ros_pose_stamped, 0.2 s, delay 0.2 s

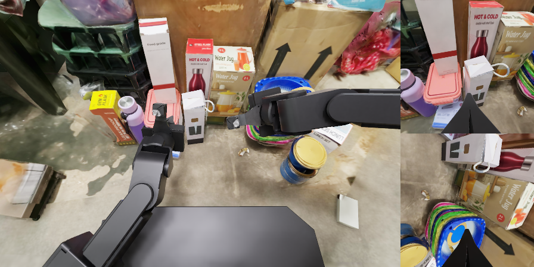R 516 -122 417, 60 18 -78, 74 23 63, 0. L 511 100 387, 93 -12 -34, -12 -99 0, 0. Base. Camera 221 22 805, 51 -1 -86, 0 -100 1
right_pose: {position: {x: 0.5163, y: -0.1220, z: 0.4170}, orientation: {x: 0.560, y: 0.759, z: 0.264, w: 0.200}}
right_gripper: {position: 0.0000}
left_pose: {position: {x: 0.5113, y: 0.1004, z: 0.3875}, orientation: {x: 0.816, y: -0.052, z: 0.575, w: 0.034}}
left_gripper: {position: 0.0000}
base: {forward: 0.0000, left: 0.0000, turn_left: 0.000}

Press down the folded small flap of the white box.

right_pose: {position: {x: 0.5162, y: -0.1218, z: 0.4169}, orientation: {x: 0.560, y: 0.759, z: 0.264, w: 0.200}}
left_pose: {position: {x: 0.5104, y: 0.0996, z: 0.3896}, orientation: {x: 0.815, y: -0.053, z: 0.576, w: 0.035}}
